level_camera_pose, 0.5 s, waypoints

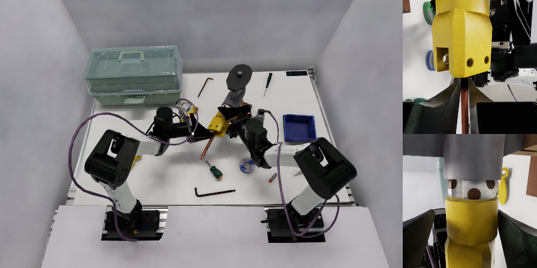R 71 786 542, -37 15 92, 20 98 -8, 81. L 16 796 458, 96 17 23, 20 -97 -12, 10. Camera 946, -2 87 50, 100 2 0
R518697385463515592520598492081 L504699364596517523520403488010

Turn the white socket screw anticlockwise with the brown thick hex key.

R518697384467526591534593485081 L504699364596517523520403488000
